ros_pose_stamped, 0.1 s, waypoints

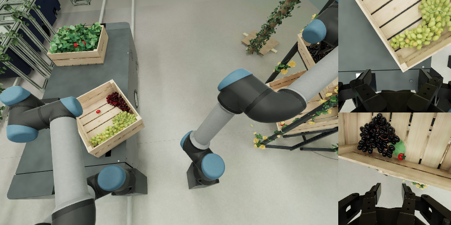R 471 -837 483, 15 -40 -91, -99 -10 -11, 38. L 243 466 319, -1 -2 -100, -2 -100 2, 85. Camera -117 -38 1027, 48 -3 -87, -10 -99 -2
right_pose: {position: {x: 0.4707, y: -0.8365, z: 0.4835}, orientation: {x: 0.717, y: -0.662, z: 0.193, w: 0.099}}
right_gripper: {position: 0.0381}
left_pose: {position: {x: 0.2427, y: 0.4657, z: 0.3187}, orientation: {x: 1.000, y: -0.008, z: -0.003, w: 0.011}}
left_gripper: {position: 0.0849}

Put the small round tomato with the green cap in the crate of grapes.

right_pose: {position: {x: 0.4626, y: -0.9161, z: 0.4135}, orientation: {x: 0.718, y: -0.664, z: 0.186, w: 0.099}}
left_pose: {position: {x: 0.2429, y: 0.4650, z: 0.3197}, orientation: {x: 1.000, y: -0.009, z: -0.003, w: 0.011}}
